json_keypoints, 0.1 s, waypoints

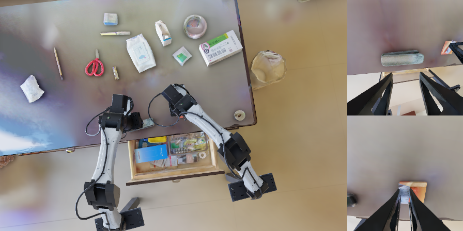R 433 -81 34, 15 0 -99, -7 -100 -1, 20. L 402 129 101, -1 -25 -97, 0 -97 25, 54. Camera 248 -3 1233, 13 -3 -99, -25 -97 0
{"right": {"points": [415.2, -81.5, 152.5, 434.8, -61.5, 34.2, 432.1, -101.0, 33.7]}, "left": {"points": [403.1, 158.9, 216.7, 402.3, 92.7, 109.9, 402.1, 164.7, 91.2]}}

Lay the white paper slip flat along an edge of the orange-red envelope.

{"right": {"points": [413.8, -81.7, 142.4, 429.7, -66.1, 23.2, 427.2, -101.6, 23.5]}, "left": {"points": [403.0, 158.7, 216.4, 401.5, 92.6, 109.5, 402.0, 164.8, 90.9]}}
